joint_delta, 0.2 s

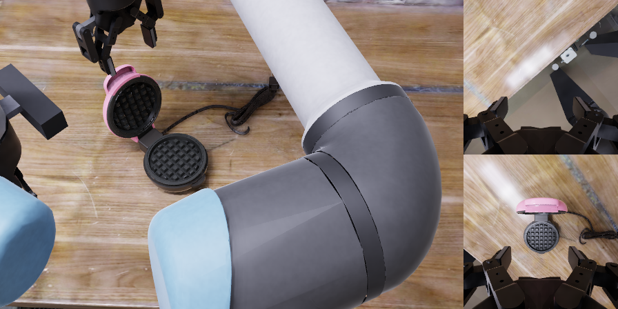R joints -156 -53 51 -84 -92 -24, 613 162 263, -7 -7 -100, 75 -66 -1, 73. L joints -205 -117 117 -89 -90 18, 322 250 302, -1 0 -100, -68 -74 1, 85. Camera 22 -12 884, 55 2 -83, 3 -100 0

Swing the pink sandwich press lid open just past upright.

R498494498506499499512
